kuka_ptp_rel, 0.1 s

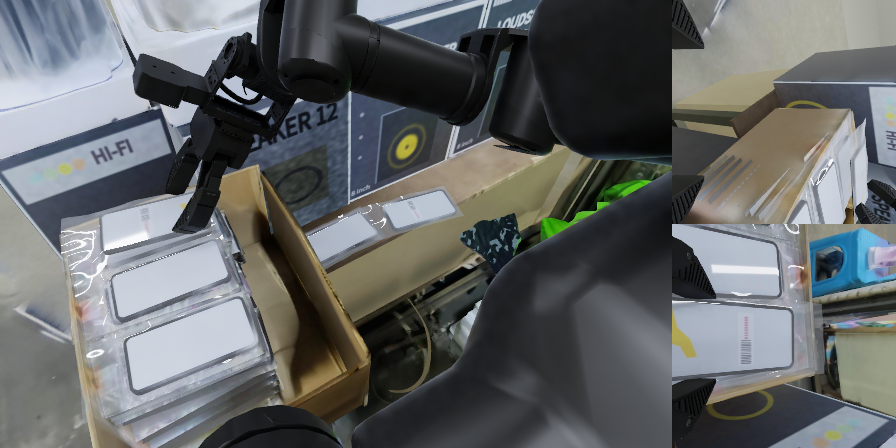R joints -65 -1 57 -81 -24 68 40, 491 218 302, 9 62 -78, 99 -15 -1, 75. L joints 30 27 65 -103 9 22 -86, 265 548 254, 71 -42 -57, -49 -87 4, 108. Camera 15 210 778, 55 -29 -78, -50 -87 -2

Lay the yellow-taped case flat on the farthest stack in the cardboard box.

R: PTP_REL {A1 -0.35, A2 0.00, A3 1.12, A4 1.09, A5 -1.36, A6 -1.14, A7 -0.93}
R: GRIP(71.5)
